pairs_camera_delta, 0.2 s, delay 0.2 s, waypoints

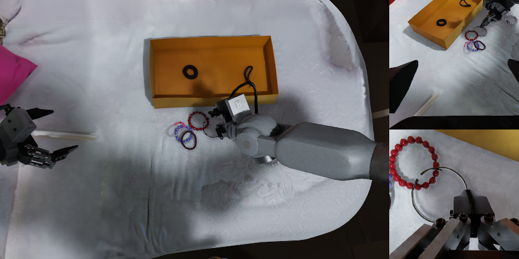R 82 -18 1163, -19 -10 98, 92 -38 14, 3. L -273 -1 837, 62 -25 74, 61 75 -26, 98. Camera 1104, 0 -34 -94

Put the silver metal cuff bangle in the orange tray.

R: position x=+0 y=-7 z=-19 rotation rx=+0.1 ry=+0.2 rz=+0.1 grip=-3 | L: position x=+0 y=-1 z=+0 grip=+1
